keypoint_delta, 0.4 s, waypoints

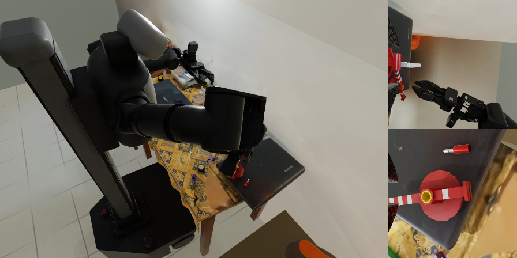R 206 814 563, 18 93 33, -85 -3 53, 25. L 80 699 966, 49 1 -87, -87 -9 -49, 41. Camera 959, 0 74 67, 100 0 0

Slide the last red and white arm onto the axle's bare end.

R491512494488508482474510475 L500500500496500497504501502
